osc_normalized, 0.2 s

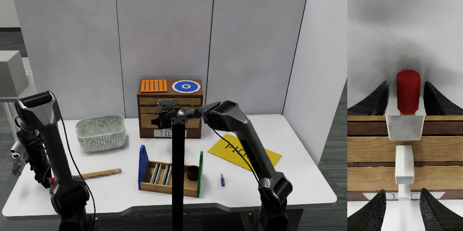R 478 3 114, 81 -5 -58, -6 -100 1, 39. L 233 475 20, 2 -7 -100, 98 22 1, 39. Camera -657 28 870, 84 -3 -54, -4 -100 0

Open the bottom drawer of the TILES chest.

[0.033, -0.001, -0.028, 0.012, 0.004, 0.002, 0.21, 0.040, -0.049, 0.158, 0.001, -0.030, -0.059, 0.19]
